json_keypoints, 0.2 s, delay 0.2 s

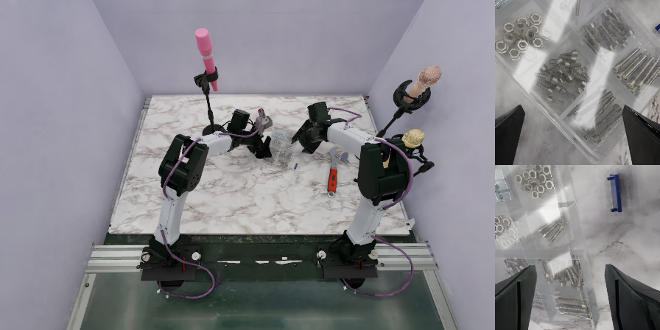R 435 -185 58, 49 9 -87, -52 -77 -37, 52. L 429 -46 42, 20 -84 -50, -89 -37 26, 76. Camera -119 46 840, 50 -1 -86, -1 -100 1
{"right": {"points": [376.5, -196.1, 162.7, 453.6, -157.6, 71.7, 416.1, -213.1, 45.1]}, "left": {"points": [404.6, 55.0, 101.9, 386.5, -63.6, 53.9, 471.9, -27.9, 29.3]}}

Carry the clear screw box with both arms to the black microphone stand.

{"right": {"points": [384.1, -181.9, 150.0, 451.9, -138.7, 53.8, 412.5, -194.3, 28.5]}, "left": {"points": [407.0, 60.2, 99.3, 386.2, -60.1, 56.9, 471.5, -26.8, 28.9]}}
